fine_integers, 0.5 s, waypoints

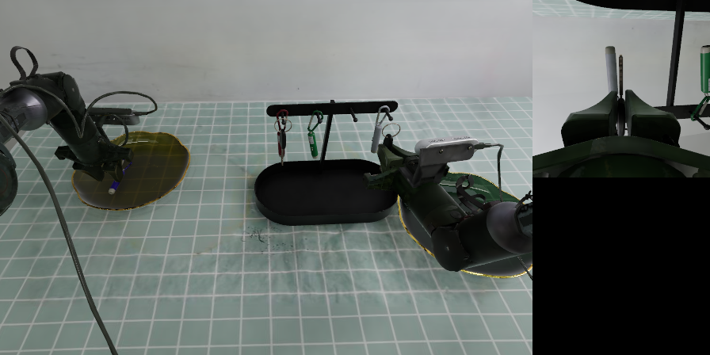R 463 -192 131, 98 21 -8, -21 98 1, 7. L 496 358 42, 16 -1 -99, 6 100 0, 33. Camera 8 23 527, 70 1 -71, 0 -100 -1
46255,-19195,13105,-1671,16433,1640,734,49573,35769,4217,945,29792,-42,3329

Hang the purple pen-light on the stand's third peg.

46973,-19775,13481,-1771,16299,1613,120,49576,35771,4157,913,29695,-174,3378
